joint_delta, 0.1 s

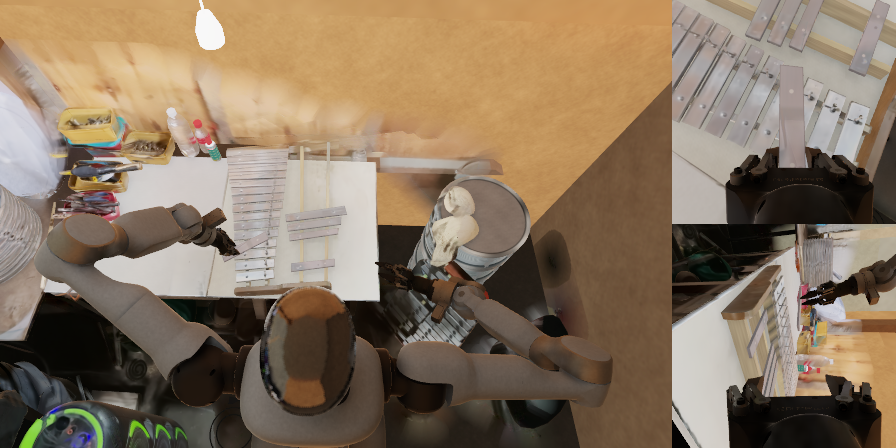R joints -26 5 -57 108 -48 23 33, 369 -182 181, 43 87 -25, 9 23 97, 74. L joints 117 42 -37 -100 -82 14 24, 451 298 123, 17 -29 -94, -86 -52 0, 33. Camera -115 -30 1385, 47 -1 -88, 2 -100 2

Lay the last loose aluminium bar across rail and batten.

R500500500500500500500501 L560549403493501521489467
